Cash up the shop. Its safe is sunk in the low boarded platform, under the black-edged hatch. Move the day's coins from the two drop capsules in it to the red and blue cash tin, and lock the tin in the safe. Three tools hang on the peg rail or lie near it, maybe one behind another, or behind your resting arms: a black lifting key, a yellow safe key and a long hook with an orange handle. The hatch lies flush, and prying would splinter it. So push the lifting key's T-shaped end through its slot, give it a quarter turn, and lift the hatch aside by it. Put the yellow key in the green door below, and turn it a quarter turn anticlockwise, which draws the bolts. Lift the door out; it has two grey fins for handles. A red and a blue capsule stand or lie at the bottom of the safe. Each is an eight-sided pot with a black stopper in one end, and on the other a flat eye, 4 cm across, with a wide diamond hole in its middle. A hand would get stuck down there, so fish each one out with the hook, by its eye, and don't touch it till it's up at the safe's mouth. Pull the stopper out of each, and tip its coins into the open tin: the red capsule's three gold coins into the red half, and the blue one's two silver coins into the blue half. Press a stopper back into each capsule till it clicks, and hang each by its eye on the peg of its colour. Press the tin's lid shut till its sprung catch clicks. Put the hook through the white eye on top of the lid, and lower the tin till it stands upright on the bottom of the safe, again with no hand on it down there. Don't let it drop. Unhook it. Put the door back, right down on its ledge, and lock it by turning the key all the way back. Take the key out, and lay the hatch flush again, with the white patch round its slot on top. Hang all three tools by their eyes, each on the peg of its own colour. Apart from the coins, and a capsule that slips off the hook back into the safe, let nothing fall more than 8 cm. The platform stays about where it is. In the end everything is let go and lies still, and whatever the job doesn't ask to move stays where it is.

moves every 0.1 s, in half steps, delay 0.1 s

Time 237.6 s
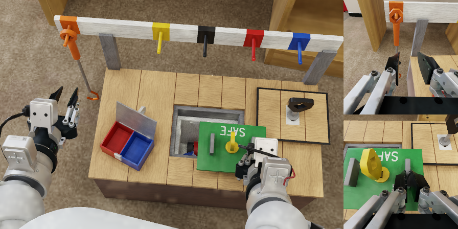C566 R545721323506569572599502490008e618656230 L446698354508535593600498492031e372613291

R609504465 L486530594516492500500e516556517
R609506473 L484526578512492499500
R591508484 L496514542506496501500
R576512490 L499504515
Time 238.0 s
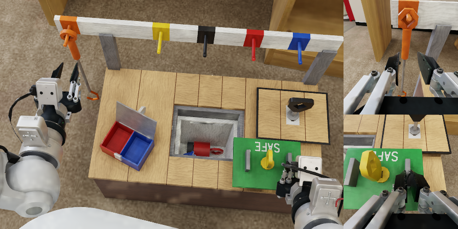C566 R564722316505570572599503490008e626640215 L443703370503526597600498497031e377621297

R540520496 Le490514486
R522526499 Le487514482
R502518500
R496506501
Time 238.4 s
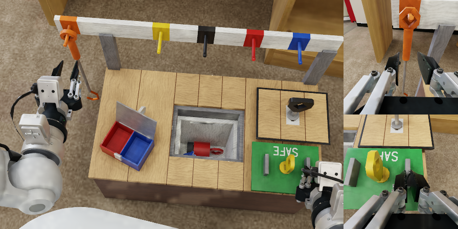C566 R573726315507569572599502489008e628636211 L443704371503525597600499498031e377623296

R497498503
R497496503
R497496503
hold
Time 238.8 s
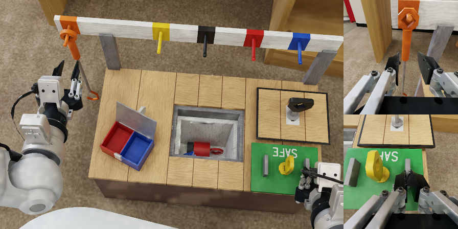C566 R572727315507570572599502489008e627636211 L443704371503525597600499497031e377623296

hold
hold
hold
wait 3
L502508524500502500511
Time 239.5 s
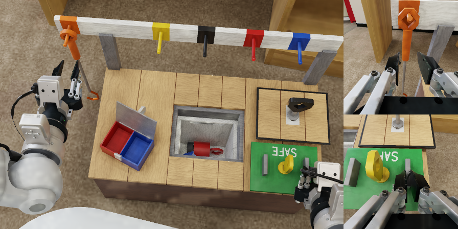C566 R572727315506569572599502489008e627636211 L443704371503525597600499497031e377623296

L504516550500506500511
L501512555502504500507
L500508549502502500500
L504508540502504500500
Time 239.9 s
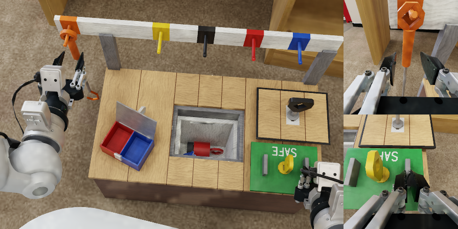C566 R572727315506569572599502489008e627636211 L444707379506526596600499494041e378623298

L503506538
L499504523
L502500508
hold
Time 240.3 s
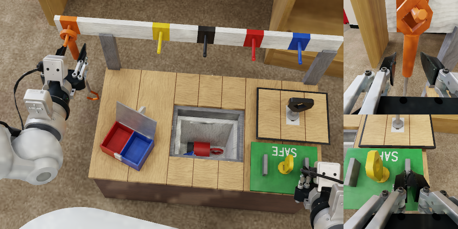C566 R572727315506569572599502489008e627636211 L444708385507525597600499493041e380624300

hold
R500500500500500500535 L502502500500500500460
R500500500500500500535 L502502500500500500460
R501504498500500500528 L500500500500500500471
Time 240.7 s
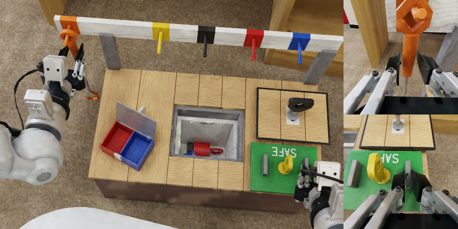C566 R572726315506569572599502489022e627636211 L444708385507525597600499493023e380624300

R503506497500500500510 L500500500500500500484
R503506495 L500500500500500500484
R503504495 L500500500500500500484
R501504498
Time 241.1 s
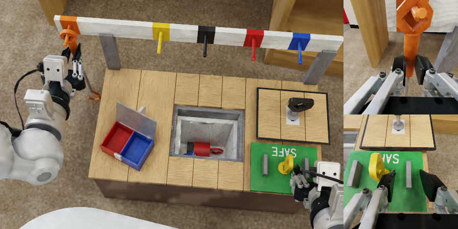C566 R572726315506569573599502489041e627636211 L444708385507525597600499493017e380624300

hold
R502466493 L499490486
R503430489 L497482472
R487404499500486498500 L496484450
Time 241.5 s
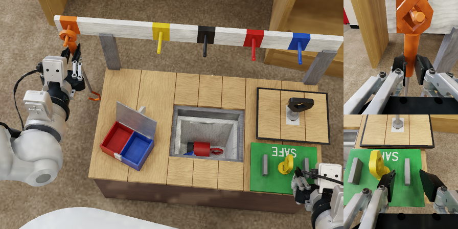C566 R572723314506570572599502489041e628634209 L444707383507524597600499493017e379623299

R473402507498470499500 L495490435
R456426521498452499500 L497460439498506499490
R447452529495440497500 L498428449498512499490
R449472535493436498500 L500390473501516498490
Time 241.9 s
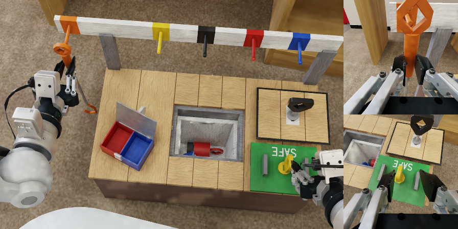C566 R564709314487573567598502517041e629624206 L443700372510525596599499490017e372620290

R451474543495436497500 L504378483500518498490
R449488554499436496500 L502366491501516498490
R445498561500434498500 L502362491503516497490
R449508562498436499500 L505360495503518497490
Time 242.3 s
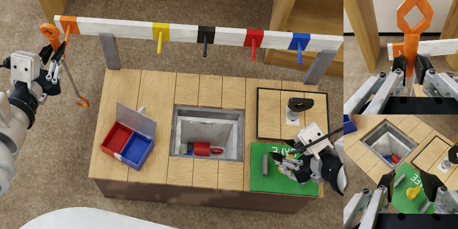C566 R552707321458576550578502563041e629628214 L444677369523526594597499476017e359614261

R452510563500440498500 L505358495503518497490
R459510553501452498500e482508611 L531364492505524497490
R466508545500460498500e481496597 L553374489506530499490
R486504526500478498500 L585404485504534499490
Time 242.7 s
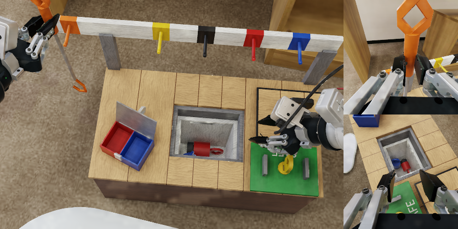C566 R543709331443577528546502589041e626634234 L449652367539526588592498460017e356619239

R496498517 L603426483504534499490
L620448479502538500490
L619456481502538501490
L619476481502534501490
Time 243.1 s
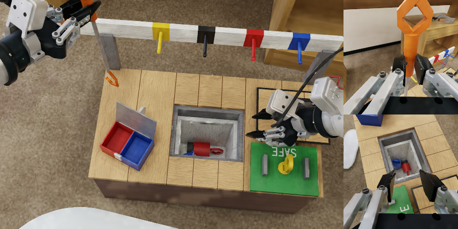C566 R542710334441577525541502591041e625633240 L472639362561524575578498437017e356618248

L620492477502532500490
Re501484506 L619520471500528500490
Re501484506 L612544470499522502490
L607562468499520502490
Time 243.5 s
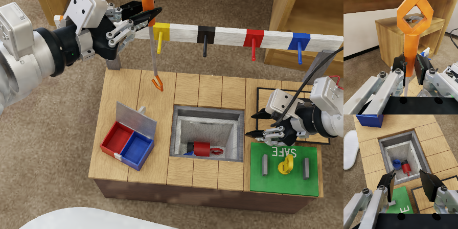C566 R541709334441577525541502591041e625632241 L497639357576523560562499422017e361612268

L603570468498518500490
L573594478498510500490e556484595
L548608486e555498581
L527604491
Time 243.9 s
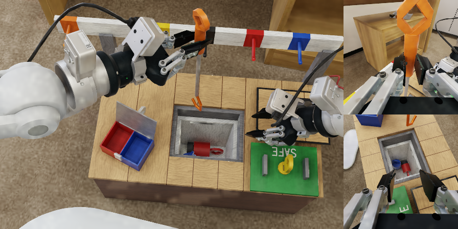C566 R542709334441577525541502591041e625632241 L515653352582522552554499416017e371608289

L520584491
Re501486504 L510544498
Re501486504 L502518500
L499500504
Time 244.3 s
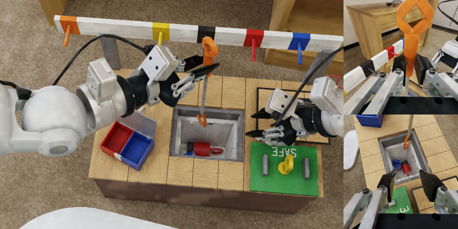C566 R541709334441577525541502591041e625631242 L519667351582524552554498416017e377610297

hold
hold
hold
hold
hold
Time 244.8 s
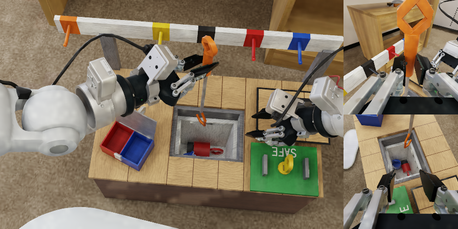C566 R542709334441577525541502591041e625630242 L519667351582524552554498416017e377610298

hold
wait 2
L501520479500484502490
L503540460500468502490
L515568426496464499490
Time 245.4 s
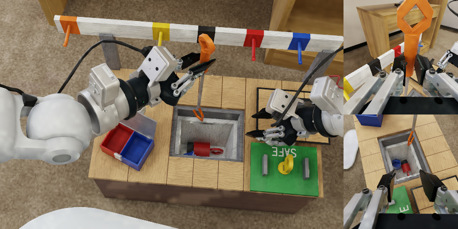C566 R542709334441577525541502591041e625630242 L518668351576523561563500422017e381613301

L515586426496458499490
L512602439496462501490
L510606458496468501490e639600556
L503600481498482500490e600566531
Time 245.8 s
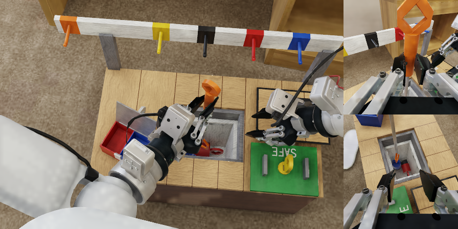C566 R542709334441577525541502591041e625630242 L519685340555523580583499444017e401630314

L505590488500496502490
L494578499
L496562499
L496548501
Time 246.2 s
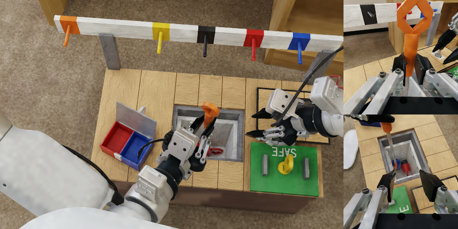C566 R542709334441577525541502591041e625630242 L519701338550524583586499449017e414641317

L496542499e517514502
L482520502e500496502
L468504504
L466490511
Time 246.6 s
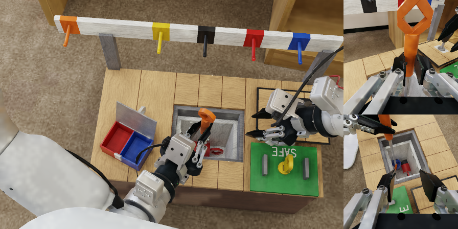C566 R542709334441577525541502591041e625630242 L517707339550524583586499449017e415643317

L472488511
L483482508
L492480502
L500474498
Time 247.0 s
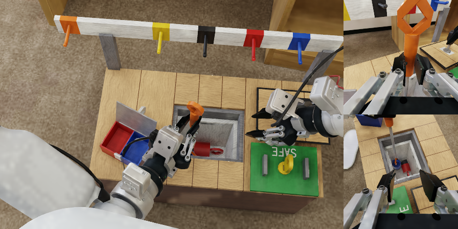C566 R542709334441577525541502591041e625630242 L513704341550524583586499449017e410638317

L498472499
L503446503
L508422506500504500490
L515388509500516498490
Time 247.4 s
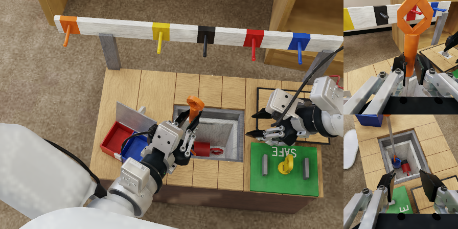C566 R542709334441577525541502591041e625630242 L513696341550525583586500448017e406632316

L512374507500524498490
L510366514501524498490
L510374516502522500490
L509382518502518500490
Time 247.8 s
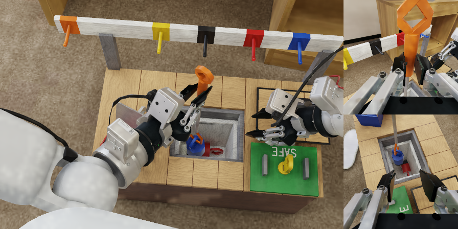C566 R542709334441577525541502591041e625630242 L516673344563525574576499435017e393612311

L509388520502514500490e436450440
L508410517501510498490e451472452
L506426515503508497490
L503462505502506500490
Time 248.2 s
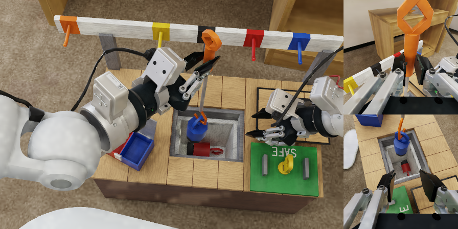C566 R542709334441577525541502591041e625630242 L518654347570525567569499428017e382602301

L499484504
hold
hold
hold
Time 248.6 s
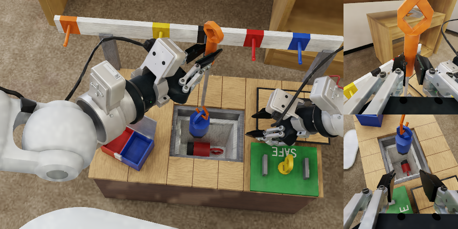C566 R542709334441577525541502591041e625630242 L518650348571524566568499427017e380600299

hold
hold
hold
hold
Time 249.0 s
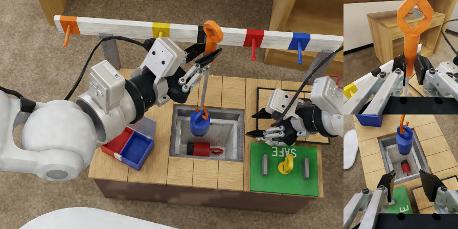C566 R542709334441577525541502591041e625630242 L518650348571524566568499427017e380600299

hold
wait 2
L500492500
L500482502500502500490
L500472508502510500490
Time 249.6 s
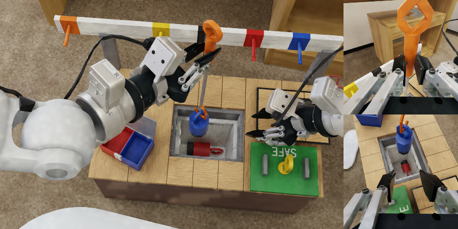C566 R542709334441577525541502591041e625630242 L518650348571525566568499427017e379600298

L496470516502514500490
L484476537501516498490
L480482544500520498490
L471492559500520500490
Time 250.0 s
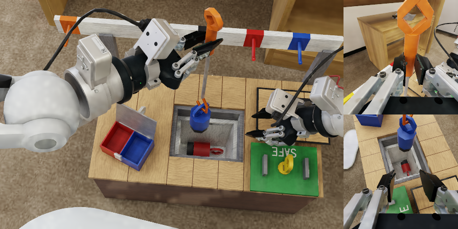C566 R542709334441577525541502591041e625630242 L518645350580524556558499418017e374600291

L470496563502520501490
L469500567502516501490
L469500567502512500490
L474502560500506500490
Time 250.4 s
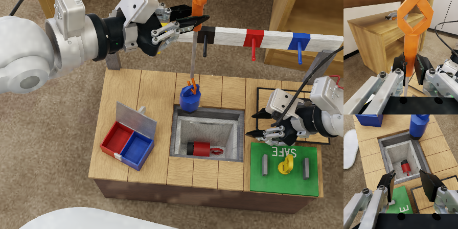C566 R542709334441577525541502591041e625630242 L513644361587524543545499410017e371600288

L476502553500502500490
L485502539
L489504530
L496508516
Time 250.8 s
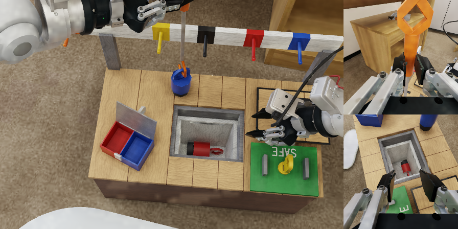C566 R542709334441577525541502591041e625630242 L508645370588524541543499410017e373600290

L498510509
L500512502
L502516500
L501520498
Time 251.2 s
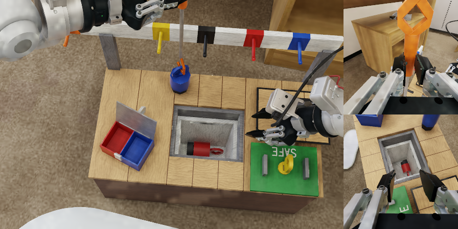C566 R542709334441577525541502591041e625630242 L508646372588524541543499410017e373600291

L502522500
L504520493
L507520486
L511518477
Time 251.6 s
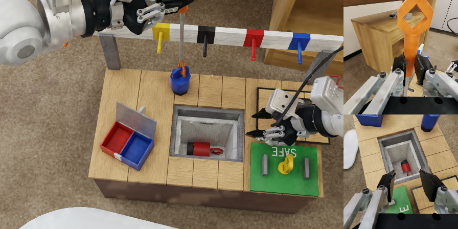C566 R542709334441577525541502591041e625630242 L508649372588523542543499410017e374601291

L512516472
L515512468
L516510465
L519506460
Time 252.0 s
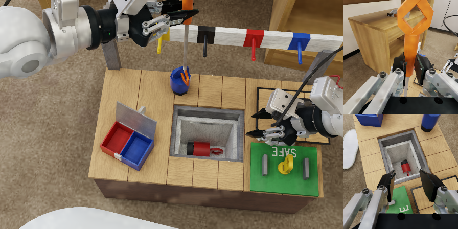C566 R542709334441577525541502591041e625630242 L510651367588524542543499410017e374601291

L520502456
L536502438
L552502419
L548502427
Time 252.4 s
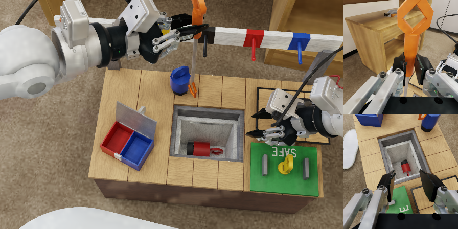C566 R542709334441577525541502591041e625630242 L515651358587523543544500410017e373601291

L530502447
L511502479
L507502488
L503502495
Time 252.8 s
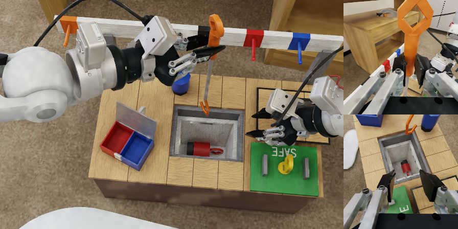C566 R542709334441577525541502591041e625630242 L520651350588524541543499410017e375601293

L501502496
L501502496
L501502498
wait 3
L512532491500498502490
L523566484500494502490
L536600469496494501490
L539614468496492501490
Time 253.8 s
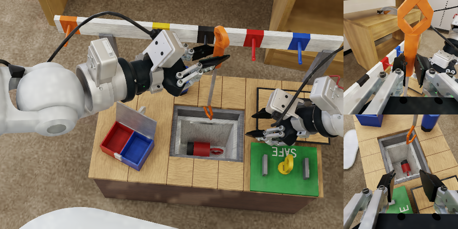C566 R542709334441577525541502591041e625630242 L524659348587523544546500411017e380603299

L534620471497492503490
L528616479499494502490
L521610487498494500490
L517608492
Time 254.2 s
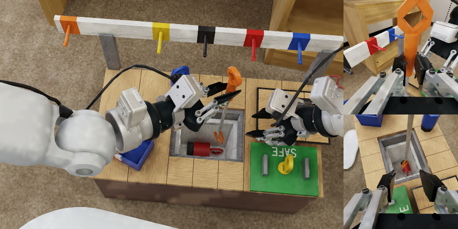C566 R542709334441577525541502591041e625630242 L531681343584524549550499414017e394613311

L511604495499496502490
L508600500
L504586501
L499574504
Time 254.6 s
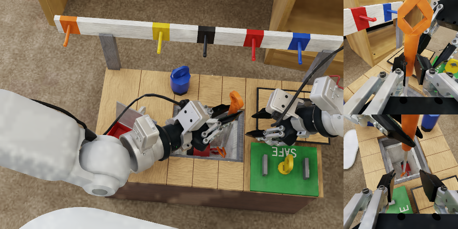C566 R542709334441577525541502591041e625630242 L534701341583524550552498415017e403626317

L497558505
L497546503
L497526505
L499510502e512500505
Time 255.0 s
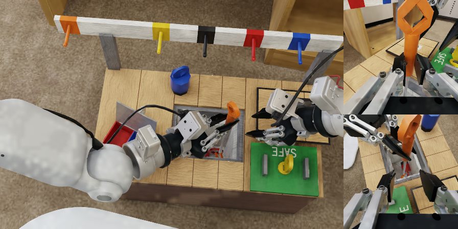C566 R542709334441577525541502591041e625630242 L534711342583525550552499415017e407632317

Le510496506
hold
hold
hold
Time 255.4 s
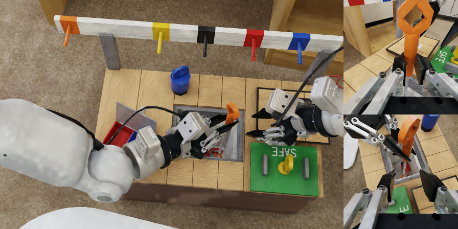C566 R542709334441577525541502591041e625630242 L534712342583525550552499415017e409632318

hold
L501508506500496500490
L502516508
L505520503
L505516505
L507516504
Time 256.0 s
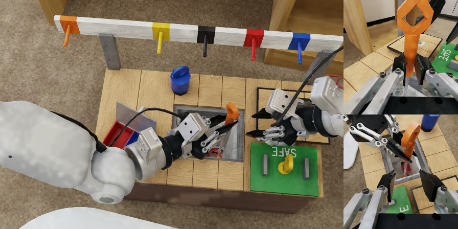C566 R542709334441577525541502591041e625630242 L534715343582525552554499416017e411634318

L507518504e522508507
L505518503e522508507
L503520503
L500518510
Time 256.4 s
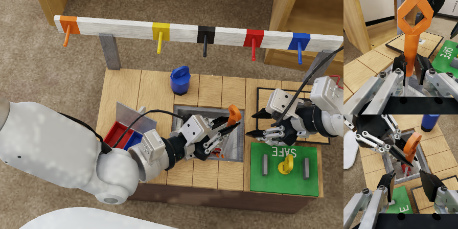C566 R542709334441577525541502591041e625630242 L535718343582524552554499416017e414636319

L501514512
L499508515
L497502515
L497500513
